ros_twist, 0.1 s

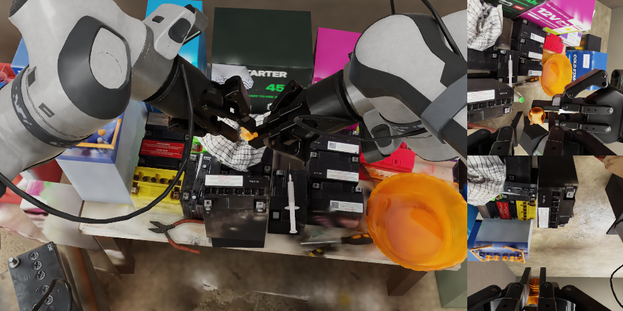R 432 -24 366, 1 74 -67, -100 1 0, 14. L 433 5 391, 0 -65 -76, 3 -76 65, 33. Camera 11 10 1049, 49 1 -87, 0 -100 -1

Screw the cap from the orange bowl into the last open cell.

right_twist: {linear: {x: 0.000, y: 0.000, z: 0.000}, angular: {x: 0.00, y: 0.00, z: 0.00}}
right_gripper: {position: 0.000}
left_twist: {linear: {x: 0.003, y: -0.002, z: -0.001}, angular: {x: 0.00, y: 0.00, z: 0.00}}
left_gripper: {position: 0.034}
